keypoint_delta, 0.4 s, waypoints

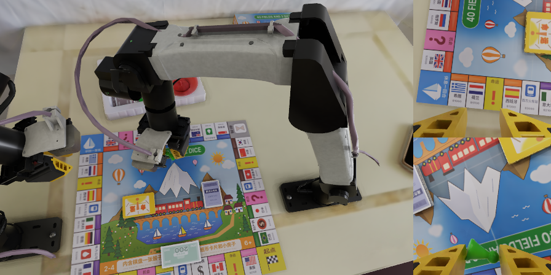R -36 487 202, 12 93 -34, -96 20 21, 26. L -233 447 162, 48 87 12, 25 -1 -97, 25. Camera 558, 9 89 45, 100 -10 0

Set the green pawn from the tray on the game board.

R504546484508496499516494484 L500500500499500505501500496
